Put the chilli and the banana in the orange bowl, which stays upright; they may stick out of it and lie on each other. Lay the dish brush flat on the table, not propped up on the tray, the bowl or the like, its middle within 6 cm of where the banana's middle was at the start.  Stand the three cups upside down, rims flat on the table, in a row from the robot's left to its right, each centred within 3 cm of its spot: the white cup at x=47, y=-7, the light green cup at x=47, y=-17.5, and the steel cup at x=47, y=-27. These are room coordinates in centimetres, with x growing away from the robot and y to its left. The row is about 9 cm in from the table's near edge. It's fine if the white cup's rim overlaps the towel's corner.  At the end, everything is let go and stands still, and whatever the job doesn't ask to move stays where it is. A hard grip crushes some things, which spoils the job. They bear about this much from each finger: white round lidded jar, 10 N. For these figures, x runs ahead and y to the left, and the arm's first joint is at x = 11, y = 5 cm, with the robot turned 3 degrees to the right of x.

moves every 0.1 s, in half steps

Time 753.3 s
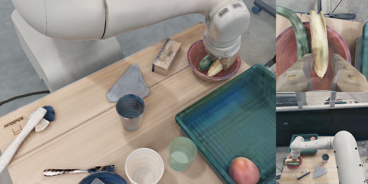C557 R563664386528593525435499576048e461554352

R482448487
R462422470498498498500
R443414463
R415430452496496501500
R398448449494494503500
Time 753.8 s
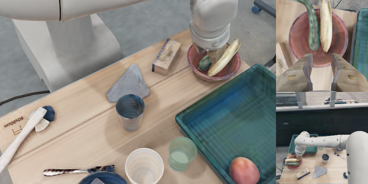C557 R548649378526594524432499574048e445544354

R387466446493494505500
R386476449493492505500
R384484449493492505506
R384488449493494505506
R382492449493492505500
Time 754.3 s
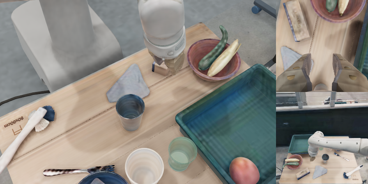C557 R517645365518596520426500568053e421536358

R382496449493492505500
R382498449493494505500
R382500449493494505500
R380502450493492505505
R380504450493492505505
